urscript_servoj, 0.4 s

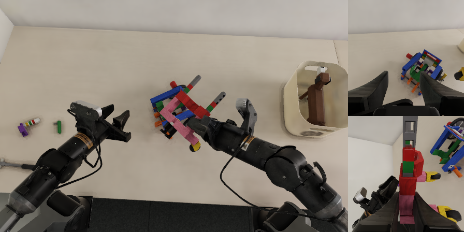R joints 41 57 -46 34 26 41, 204 -43 307, 48 74 -47, -10 -49 -87, 17. L joints -30 50 -27 1 11 -11, 255 166 240, 79 -38 -48, -35 -92 15, 45. Camera -3 0 878, 37 2 -93, 6 -100 0
servoj([0.7168, 0.9886, -0.8116, 0.5849, 0.4480, 0.7226]) # right
rq_move(209) # right
servoj([-0.5269, 0.8665, -0.4784, 0.0126, 0.1941, -0.1957]) # left
rq_move(135) # left

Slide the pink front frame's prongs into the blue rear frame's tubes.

rq_move(255) # right
servoj([-0.9114, 0.7712, -0.3825, -0.0727, -0.0728, -0.2996]) # left
rq_move(131) # left
